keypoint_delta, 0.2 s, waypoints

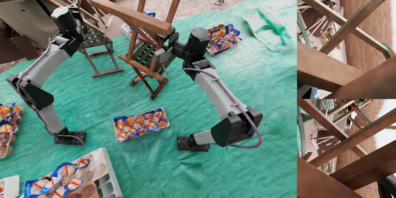R 33 359 446, -81 3 59, -8 -100 -6, 72. L -392 351 639, -26 2 96, 12 -99 6, 69. Camera 788, -2 92 38, 100 2 0

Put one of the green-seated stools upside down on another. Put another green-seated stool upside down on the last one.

R497503503492442497501523493 L502494490495524494505448505
